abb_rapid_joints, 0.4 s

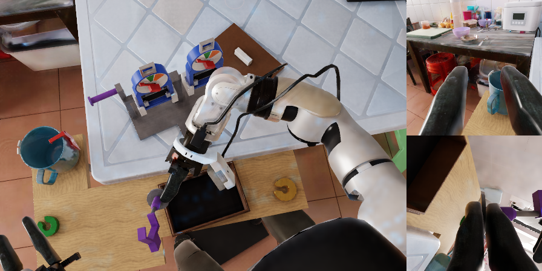R joints -74 -25 50 26 -73 -75 -14, 208 77 110, -39 79 -48, -40 32 86, 3. L joints -56 120 -109 -33 -64 -62 35, 264 275 219, 100 3 0, 3 -100 -7, 29. Camera 141 43 680, 21 -13 -97, -54 -84 0
T_ROB_R: MoveAbsJ [-74.0,-24.5,50.0,26.3,-72.9,-74.6,-13.6], vmax, fine, tool0;
T_ROB_R: g_MoveTo 3.5;
T_ROB_L: MoveAbsJ [-56.4,120.2,-109.1,-33.1,-63.6,-61.9,34.7], vmax, fine, tool0;
T_ROB_L: g_MoveTo 28.8;

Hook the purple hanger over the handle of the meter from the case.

T_ROB_R: MoveAbsJ [-73.9,-24.5,50.0,26.3,-72.9,-74.6,-13.6], vmax, fine, tool0;
T_ROB_R: g_MoveTo 0.0;
T_ROB_L: MoveAbsJ [-43.0,85.5,-108.5,3.6,-14.9,-85.7,74.4], vmax, fine, tool0;
T_ROB_L: g_MoveTo 29.9;
